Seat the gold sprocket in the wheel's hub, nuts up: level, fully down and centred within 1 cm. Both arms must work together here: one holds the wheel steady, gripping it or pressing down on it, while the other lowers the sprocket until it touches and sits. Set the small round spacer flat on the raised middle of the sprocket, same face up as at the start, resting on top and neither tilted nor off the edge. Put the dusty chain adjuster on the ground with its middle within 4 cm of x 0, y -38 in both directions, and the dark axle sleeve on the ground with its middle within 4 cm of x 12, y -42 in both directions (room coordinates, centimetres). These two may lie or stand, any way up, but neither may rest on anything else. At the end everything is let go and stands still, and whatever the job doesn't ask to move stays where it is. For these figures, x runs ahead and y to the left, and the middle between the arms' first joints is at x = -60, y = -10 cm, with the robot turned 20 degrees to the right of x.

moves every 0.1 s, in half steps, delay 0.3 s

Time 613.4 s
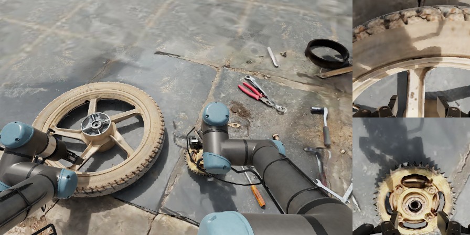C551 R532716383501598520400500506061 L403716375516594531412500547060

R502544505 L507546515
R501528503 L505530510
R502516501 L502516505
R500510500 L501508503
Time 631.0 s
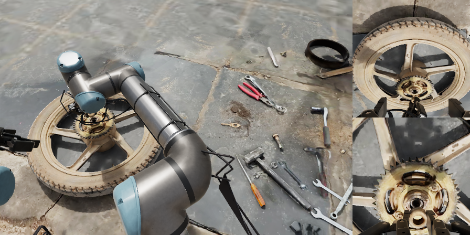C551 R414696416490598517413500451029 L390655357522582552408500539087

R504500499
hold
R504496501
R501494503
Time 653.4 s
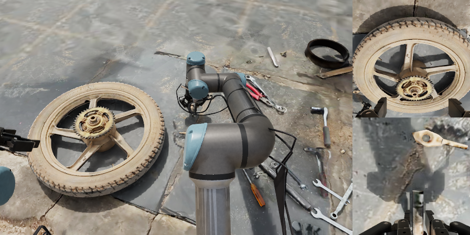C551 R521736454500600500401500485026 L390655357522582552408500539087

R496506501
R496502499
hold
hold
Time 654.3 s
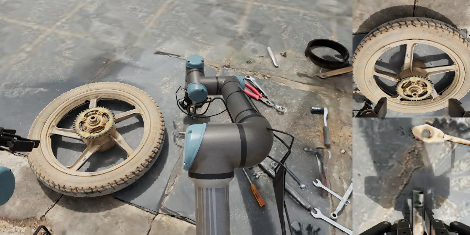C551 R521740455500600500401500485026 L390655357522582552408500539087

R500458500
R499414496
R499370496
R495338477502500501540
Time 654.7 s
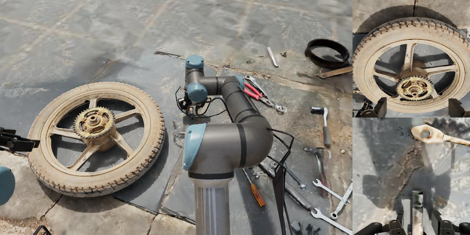C551 R521740454500600500401500485045 L390655357522582552408500539087

R493320461502500501540
R490328450502500501540
R488342445502500501540
R488376449500500500532
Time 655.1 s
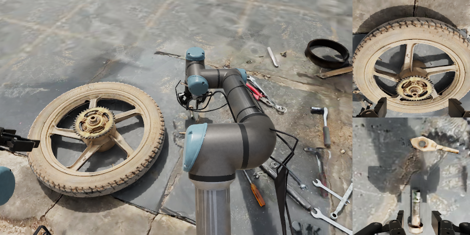C551 R521727453500600499401500485045 L390655357522582552408500539087

R490402456500500500518
R494434470
R496458482
R499474491
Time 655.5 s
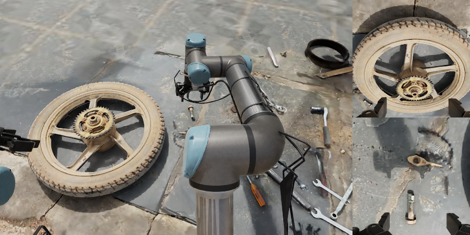C551 R519709447500600500401500485084 L390655357522582552408500539087

R499484496
R501490498
R500496500
hold
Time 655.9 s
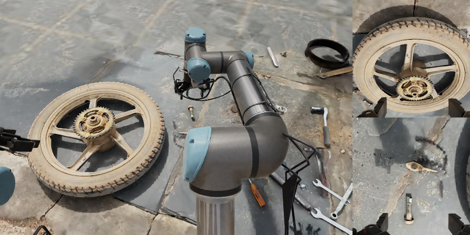C551 R519703444500600500401500485088 L390655357522582552408500539087

hold
R501504503
R501504503
R501504503
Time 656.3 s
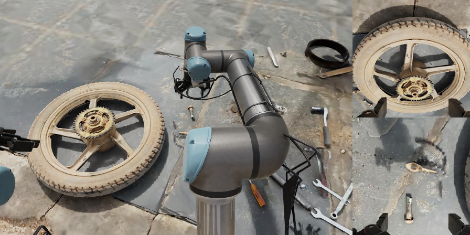C551 R518702444500600500401500485088 L390655357522582552408500539087

R501504503
R502504501
hold
hold
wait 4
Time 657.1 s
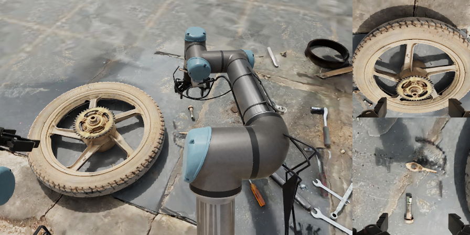C551 R518702444500600500401500485088 L390655357522582552408500539087

hold
hold
hold
hold
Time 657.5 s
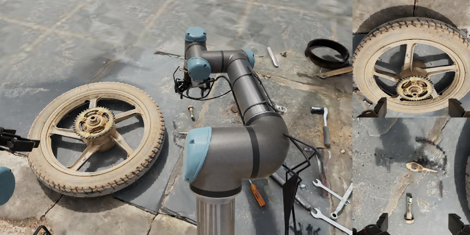C551 R519702444500600500401500485088 L390655357522582552408500539087

hold
hold
hold
hold
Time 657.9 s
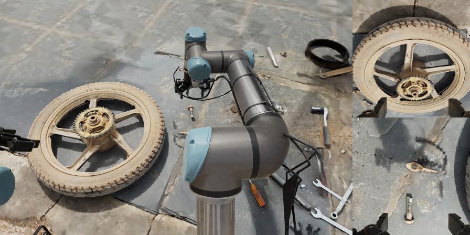C551 R519702444500600500401500485088 L390655357522582552408500539087

done
